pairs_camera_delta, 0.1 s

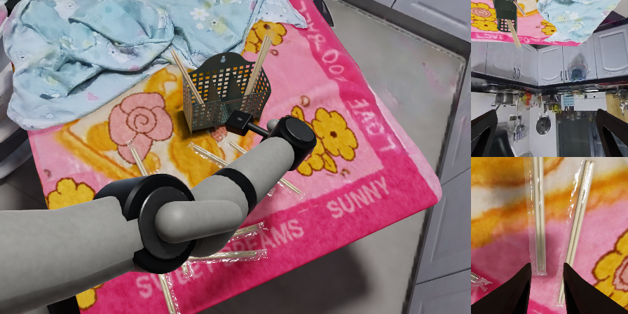R 59 18 822, -24 39 89, 49 -74 45, 29. L -296 -299 491, 55 -6 83, -54 -78 30, 89. Camera 788, 15 -46 -88

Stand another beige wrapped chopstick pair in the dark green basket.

R: position x=-4 y=+7 z=+6 rotation rx=-0.6 ry=+0.0 rz=-0.7 grip=+1 | L: grip=-1
